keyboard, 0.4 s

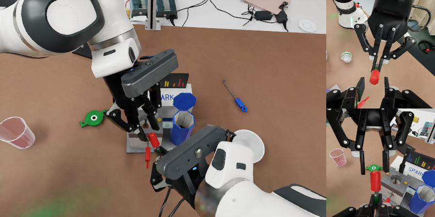R 29 508 171, -44 67 60, 80 0 60, 10. L -1 469 208, 39 76 -52, -67 -16 -73, 38. Camera 848, 6 87 49, 100 -7 0

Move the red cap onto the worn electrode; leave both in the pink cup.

R> x10 L> d1 s1
